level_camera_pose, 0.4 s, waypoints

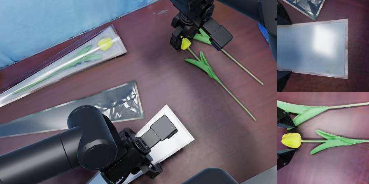R 132 1068 423, 1 100 -3, -74 -1 -67, 49. L 18 1033 93, 22 96 16, 62 -1 -78, 96. Camera 1090, 0 97 24, 100 0 0
R533767356501600497426499433049 L504758273522596516562499422096

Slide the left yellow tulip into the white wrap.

R534768356502600497426500433048 L505757274523596517562499422084
